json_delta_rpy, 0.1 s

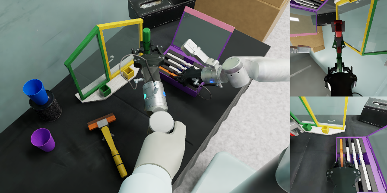R 474 -112 40, 74 5 -67, 6 -100 -1, 11. L 530 19 288, 72 -68 9, 69 73 0, 22. Camera 213 419 840, 33 -40 -86, -78 -63 0

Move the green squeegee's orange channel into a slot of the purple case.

{"right": {"rotation": {"roll": -0.1, "pitch": 0.3, "yaw": 0.1}, "grip": 0.35}, "left": {"grip": 0.00}}
